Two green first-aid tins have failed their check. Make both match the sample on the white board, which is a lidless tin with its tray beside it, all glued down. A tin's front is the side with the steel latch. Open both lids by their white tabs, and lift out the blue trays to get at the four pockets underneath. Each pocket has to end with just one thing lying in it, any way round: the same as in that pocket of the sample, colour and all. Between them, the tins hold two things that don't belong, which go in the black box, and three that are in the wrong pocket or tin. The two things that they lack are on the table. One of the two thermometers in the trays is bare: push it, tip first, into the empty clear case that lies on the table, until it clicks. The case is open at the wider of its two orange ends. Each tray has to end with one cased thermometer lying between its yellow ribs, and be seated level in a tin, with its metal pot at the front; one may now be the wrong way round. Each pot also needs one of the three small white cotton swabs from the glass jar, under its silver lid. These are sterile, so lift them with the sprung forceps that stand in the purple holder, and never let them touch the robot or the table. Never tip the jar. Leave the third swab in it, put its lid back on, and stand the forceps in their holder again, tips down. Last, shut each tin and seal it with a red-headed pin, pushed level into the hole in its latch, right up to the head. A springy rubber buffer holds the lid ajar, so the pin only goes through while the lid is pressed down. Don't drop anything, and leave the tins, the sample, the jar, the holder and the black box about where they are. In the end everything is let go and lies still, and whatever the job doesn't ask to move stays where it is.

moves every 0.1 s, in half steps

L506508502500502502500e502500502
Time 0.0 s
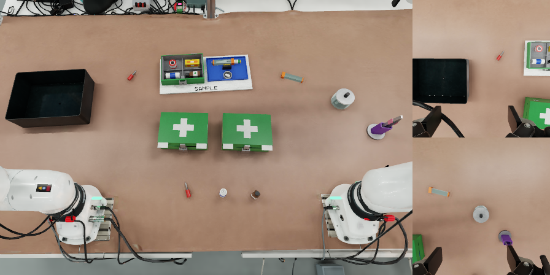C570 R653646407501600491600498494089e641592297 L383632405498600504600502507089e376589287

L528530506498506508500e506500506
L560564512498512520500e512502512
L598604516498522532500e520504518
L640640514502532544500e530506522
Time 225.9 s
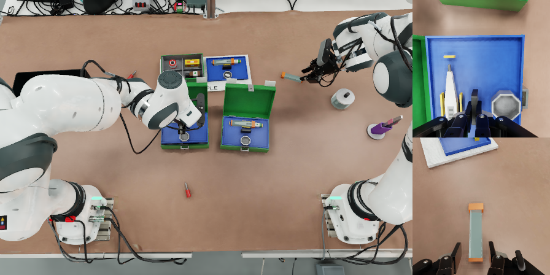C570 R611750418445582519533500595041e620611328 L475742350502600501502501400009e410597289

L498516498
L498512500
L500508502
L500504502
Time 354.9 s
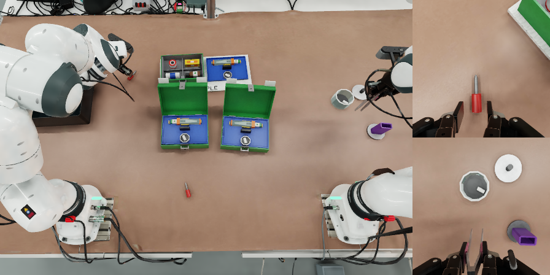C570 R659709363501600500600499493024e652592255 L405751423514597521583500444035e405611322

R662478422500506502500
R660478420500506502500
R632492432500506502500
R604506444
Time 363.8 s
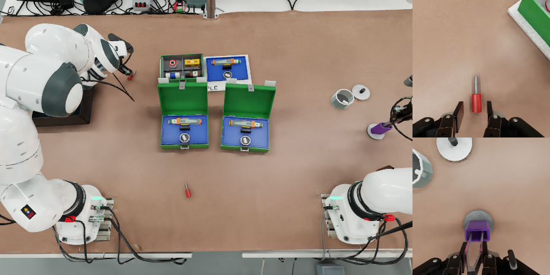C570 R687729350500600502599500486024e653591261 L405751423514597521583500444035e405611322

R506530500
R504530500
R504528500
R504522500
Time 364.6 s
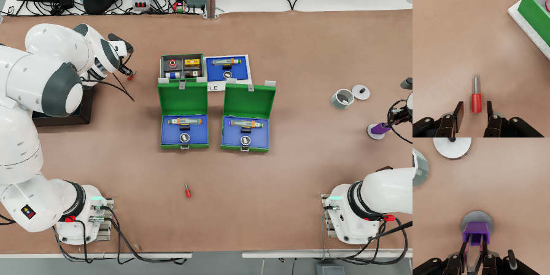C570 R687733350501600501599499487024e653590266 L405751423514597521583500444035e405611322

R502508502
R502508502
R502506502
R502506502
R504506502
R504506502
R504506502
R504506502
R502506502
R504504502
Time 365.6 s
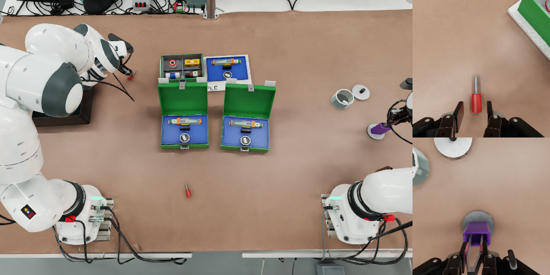C570 R687734350500600501599500487024e653590267 L405751423514597521583500444035e405611322

R504504502
R506500502
R506500502
R506498502
R506498502
R506498502
R506498502
R506498502
R506498502
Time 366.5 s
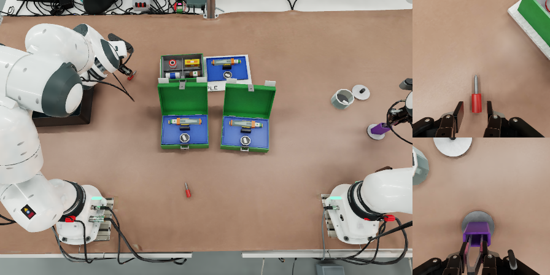C570 R687734350500600501599500487024e653590268 L405751423514597521583500444035e405611322

R504498502
hold
hold
hold
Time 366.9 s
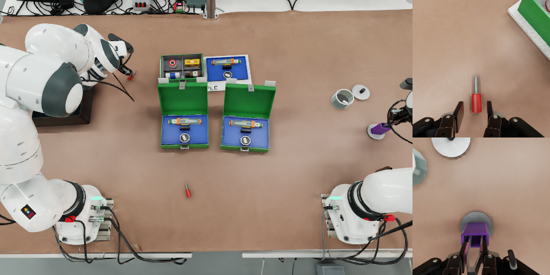C570 R688734350500600500599500487024e653590268 L405751423514597521583500444035e405611322

R498498498498500502526
R496500498498500502526
R496500498498500500525
R496500496498500500512
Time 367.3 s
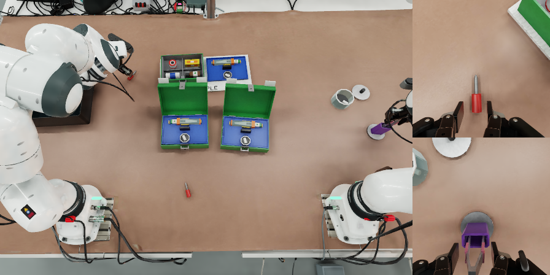C570 R687734350500600500599500487049e653590268 L405751423514597521583500444035e405611322

R498500496
R498500496
R498500496
R498500496
R498500496
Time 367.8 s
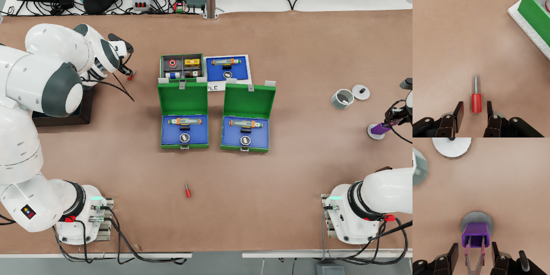C570 R687734350500600500599500487050e653590268 L405751423514597521583500444035e405611322

hold
hold
hold
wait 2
R500480502
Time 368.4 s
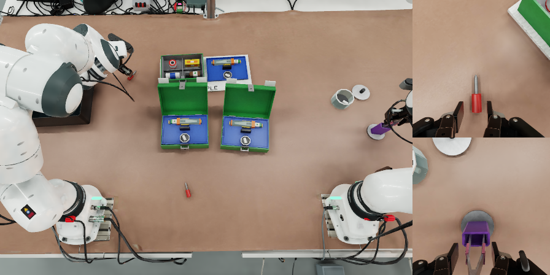C570 R687734349500600500599500487050e653590268 L405751423514597521583500444035e405611322

R500464502
R500446502
R498434502
R496420500
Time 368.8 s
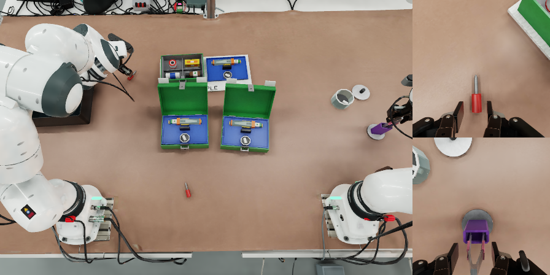C570 R687730350499600497599500488050e653590266 L405751423514597521583500444035e405611322

R498410496508502500500
R500402506508502498500
R500396518508502498500
R496430566506502496500
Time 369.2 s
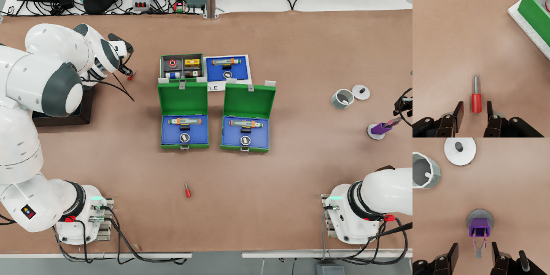C570 R687717353499600498599501488050e652591258 L405751423514597521583500444035e405611322

R490468610506502496500
R482526638
R484574650
R498610654494502494500
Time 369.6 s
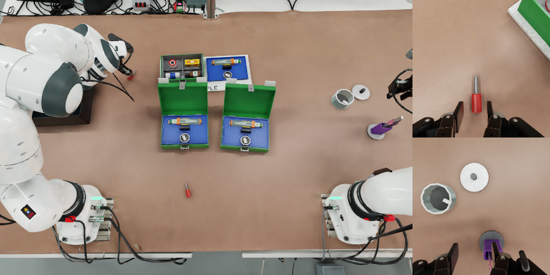C570 R680716371496600503599504487050e652591271 L405751423514597521583500444035e405611322

R514628654492500492500
R524628652494500490500
R528622652496498488500
R530610620498498490500
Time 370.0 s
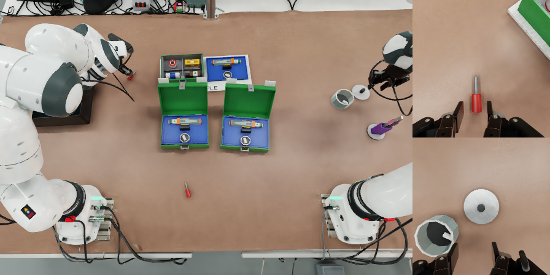C570 R678732389496600500599503487050e643594303 L405751423514597521583500444035e405611322

R526600588500498492500
R528574550
R532548524
R532522512
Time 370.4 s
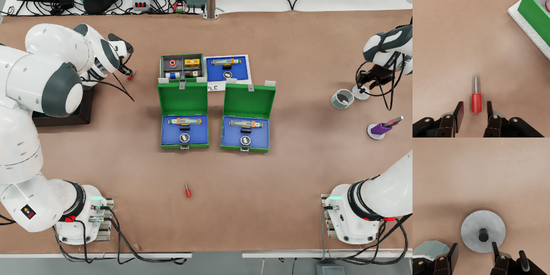C570 R678747399500600497599499488050e636604322 L405751423514597521583500444035e405611322

R528506508506502500500
R524498506508502500500
R522498506506502500500
R520500506506502500500
R520500506506500500500
R520500506506502500500
R522500504506502500500
R522500504506502500500
R524500504506502500500
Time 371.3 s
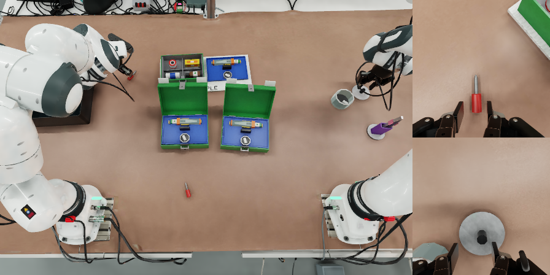C570 R679748399500600497599500488050e636605323 L405751423514597521583500444035e405611322

R522500504506500500500
R522498504506500500500
R522498506506500500500
R522498506506502500500
R522498506506502500500
R522498504506502500500
R522500504506502500500
R522500504506502500500
R522500504
R522498504
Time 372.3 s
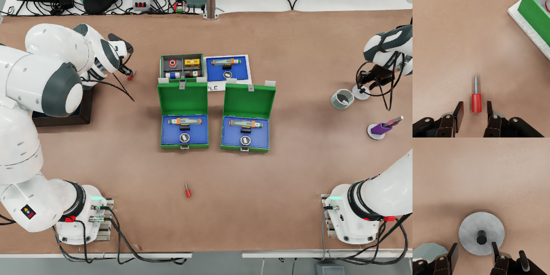C570 R679748400499600497599500488050e637605323 L405751423514597521583500444035e405611322

R522498504
R520500502
R514500504
R512500504
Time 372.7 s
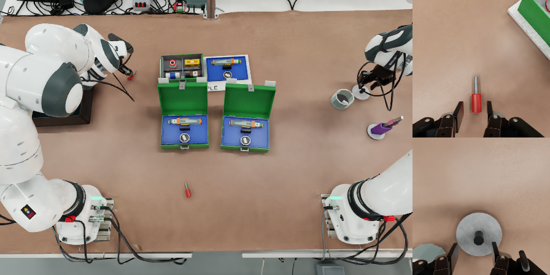C570 R680748400499600498599500487050e637605323 L405751423514597521583500444035e405611322

R512498504
R512498504
R514498504
R514498504
R514498504
R514498504
R514498504
R512500502
R506500500
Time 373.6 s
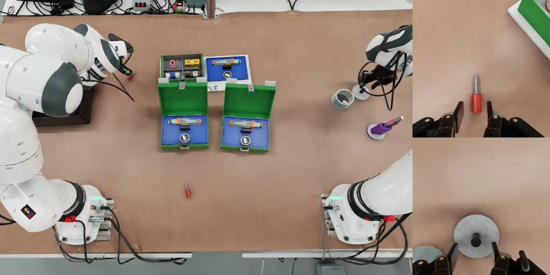C570 R681748400500600499599500487050e638605323 L405751423514597521583500444035e405611322

hold
hold
hold
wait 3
R500506498500500500488
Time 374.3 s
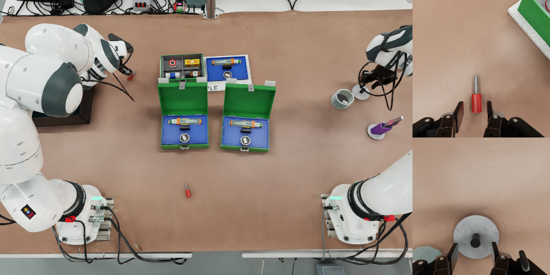C570 R681748400500600500599500487049e638605323 L405751423514597521583500444035e405611322

R500512498500500500488
R500516498500500500488
R500520496
R502524496
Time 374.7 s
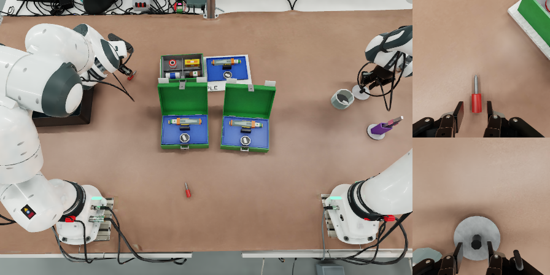C570 R681749401499600500599501487037e638605324 L405751423514597521583500444035e405611322

R502520496
R502520496
R502520498
R502520498
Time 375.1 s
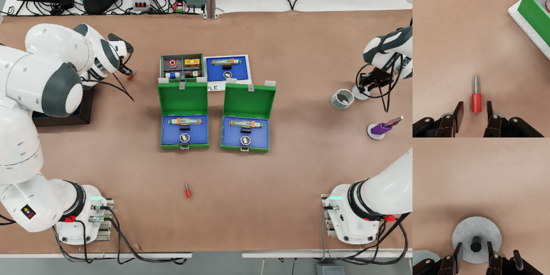C570 R681752400499600500599501487037e638606325 L405751423514597521583500444035e405611322

R502520500
R502522500
R502522500
R502522500
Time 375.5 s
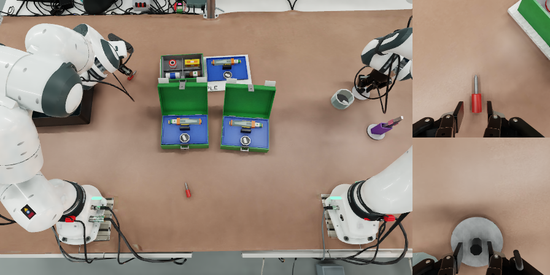C570 R681754400499600500599501487037e638607327 L405751423514597521583500444035e405611322

R504518502
R504512502
R504506504
R504502504
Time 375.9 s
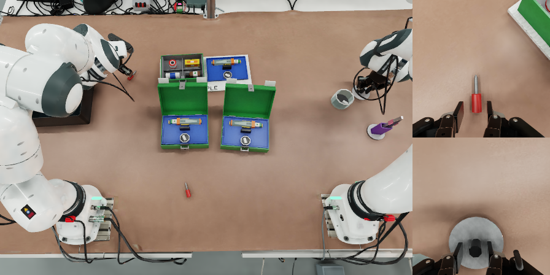C570 R681756399499600500599500487037e638608328 L405751423514597521583500444035e405611322

R504502506
R502502506
R502502506
R502502506
R502502506
R504502506
R504502504
R504502504
hold
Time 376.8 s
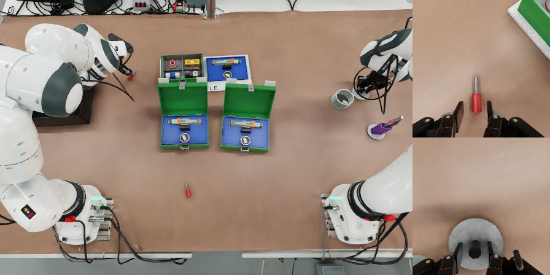C570 R681756400500600500599500487037e638609328 L405751423514597521583500444035e405611322

hold
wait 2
R500502500500498500462
R500502500500498500462
R500500500500500500463
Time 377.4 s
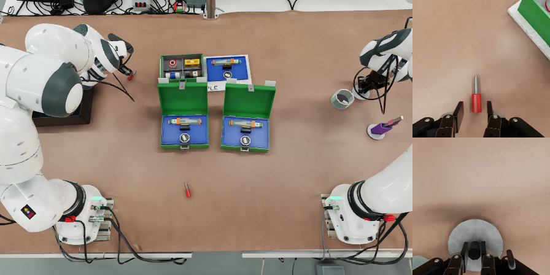C570 R681756400500600500599500488019e638609328 L405751423514597521583500444035e405611322

R500500500500500500479
R500500500500500500483
R500500500500500500483
R500500500500500500483
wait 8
R500486500
R500474500
R500454500
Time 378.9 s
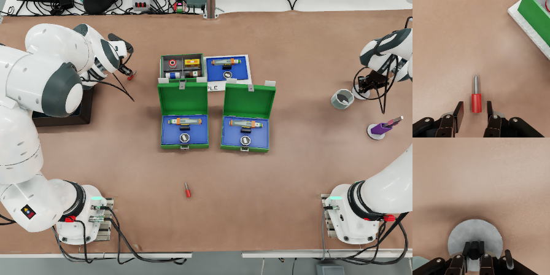C570 R681756400500600500599500488017e638609328 L405751423514597521583500444035e405611322

R500438498
R496400492
R490366484
R448364460
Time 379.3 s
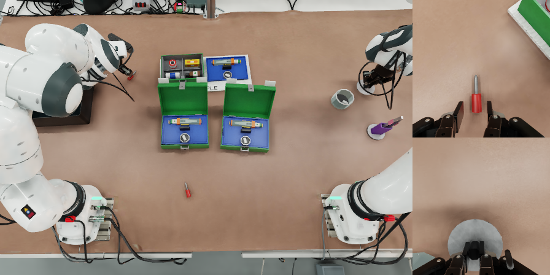C570 R683747403501600501599499488017e638605323 L405751423514597521583500444035e405611322

R408376436
R366414404
R340450380
R350484384
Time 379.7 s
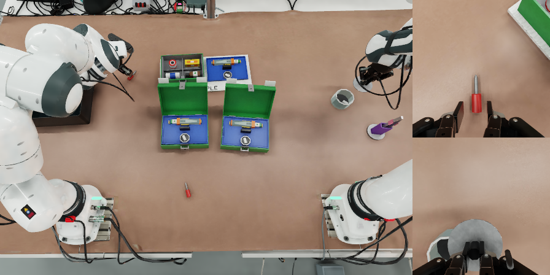C570 R667735396501600500599499488017e638596308 L405751423514597521583500444035e405611322

R376506402
R424514434
R462516458
R486510476
